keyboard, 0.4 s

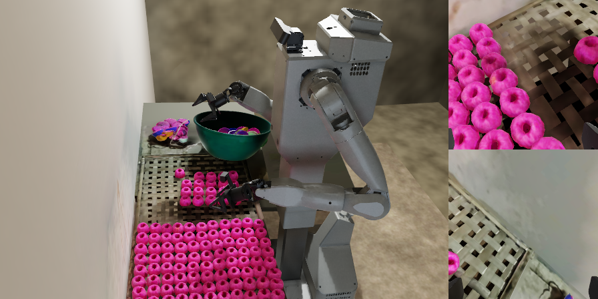R -123 992 1762, -87 45 -22, -46 -57 68, 84. L -36 1167 1331, -84 49 24, 37 18 91, 84. Camera 1332, 0 56 83, 100 0 0

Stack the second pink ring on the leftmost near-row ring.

R> d4 r15 s5 i5 q10 j8 x16 L> d9 f4 w28 k6 e13 l3 x15
